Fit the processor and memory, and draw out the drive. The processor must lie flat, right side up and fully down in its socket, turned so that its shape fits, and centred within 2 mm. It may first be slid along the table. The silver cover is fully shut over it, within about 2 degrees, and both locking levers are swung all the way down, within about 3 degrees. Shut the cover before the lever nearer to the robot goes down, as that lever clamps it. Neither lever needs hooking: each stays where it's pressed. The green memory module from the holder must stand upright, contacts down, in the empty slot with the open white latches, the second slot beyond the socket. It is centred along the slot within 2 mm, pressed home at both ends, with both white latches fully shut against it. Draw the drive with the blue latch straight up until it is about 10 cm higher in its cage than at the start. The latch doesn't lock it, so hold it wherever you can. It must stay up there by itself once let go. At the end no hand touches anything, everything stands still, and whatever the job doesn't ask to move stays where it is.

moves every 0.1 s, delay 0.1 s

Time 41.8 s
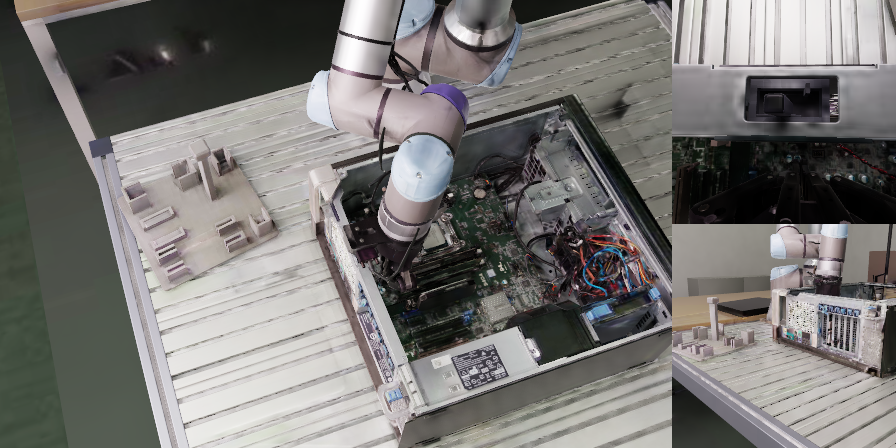C560 R521783391490599497467499594000

R498468499
R505467500
R513469503500500499500
R529477509500500497500
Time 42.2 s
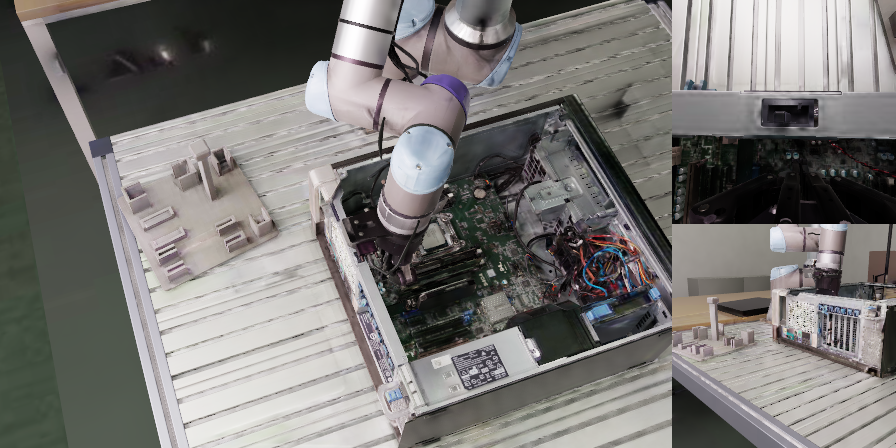C560 R521778391490599497467499594000

R542484513501500496500
R561490520501500494500
R576494525502500493500
R588497530503500492500
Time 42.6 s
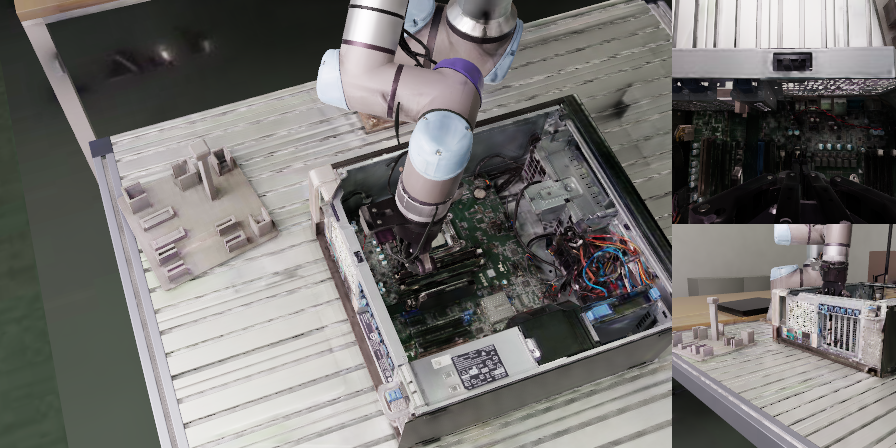C560 R530773394493600498467500594000

R594499533503500491500
R588499531503500492500
R579499529503500493500
R563506523502500494500
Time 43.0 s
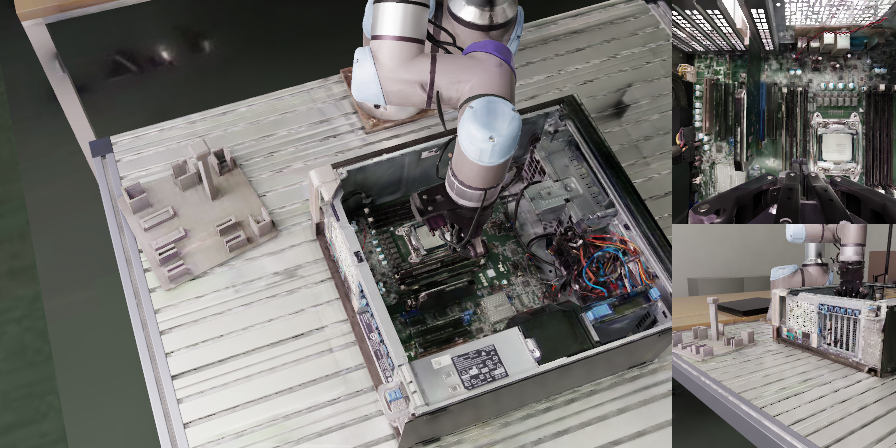C560 R551773401500600500467500594000

R549513518502500495500
R532524512501500497500
R520534507
R509533503
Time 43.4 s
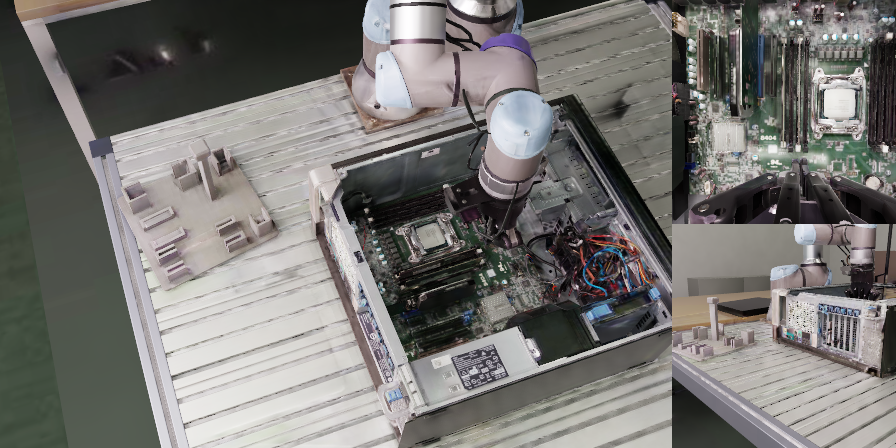C560 R564776406504600502467500594000

R502529501
R496520499
R493512498
R491505497
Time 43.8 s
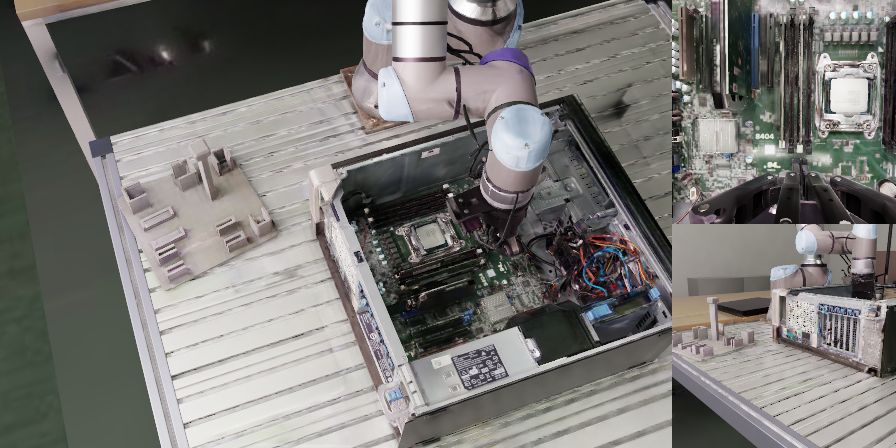C560 R565783407504600502466500594000

R491501497
R493499498
R495499498
R497499499
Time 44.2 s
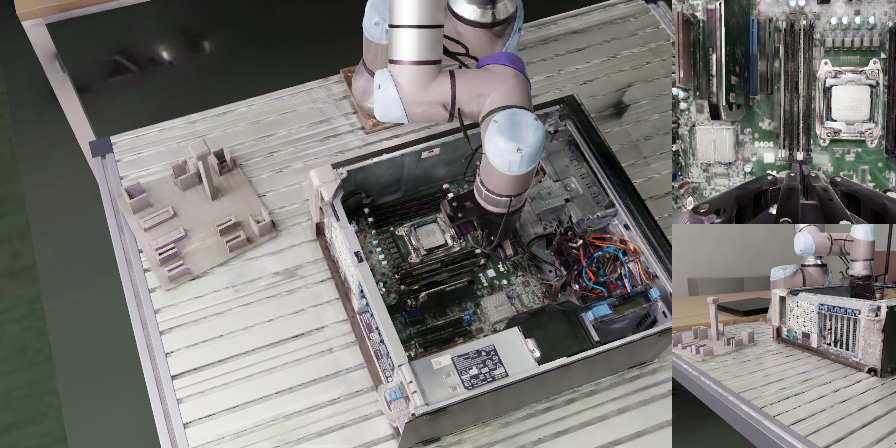C560 R563784406505600502466500594000

R498499499
R498499499
R498499499
R498499499
R498499499
R500493500
R503488501
R503472501500500501514
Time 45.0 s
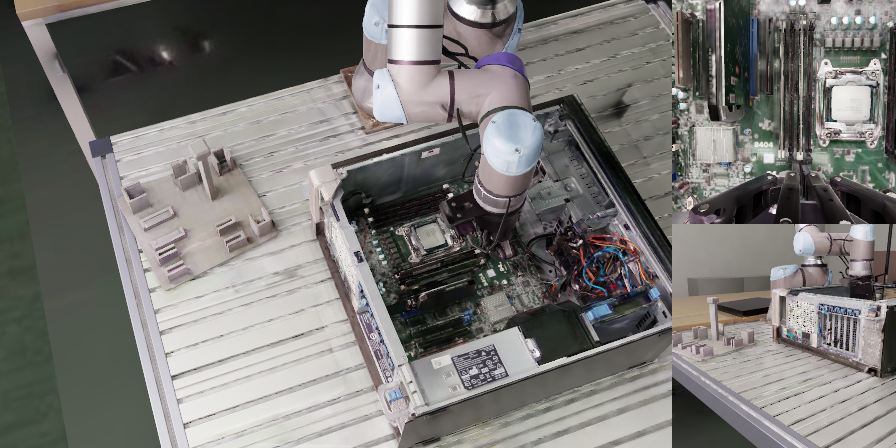C560 R563784406505600502466499594000

R503457499
R503435497499500501519
R502417495499500502519
R503409494498500503518
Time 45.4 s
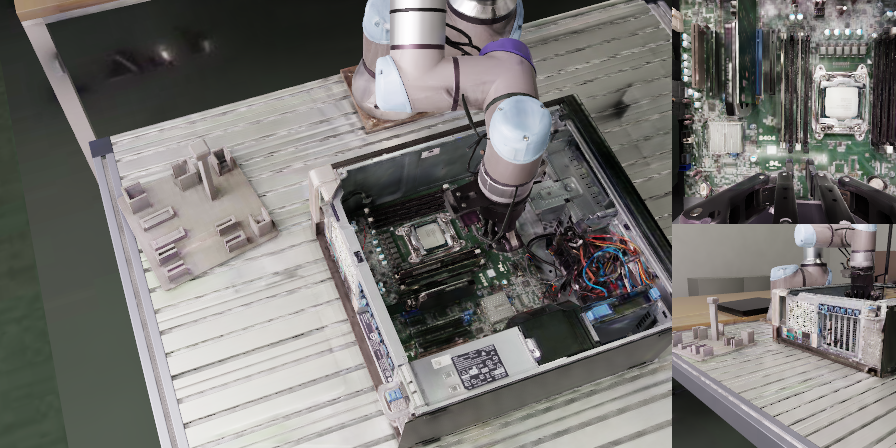C560 R564775406504600502466499594014

R504407493498500504517
R510415485498500504522
R516422477499500503521
R526440465499500502510
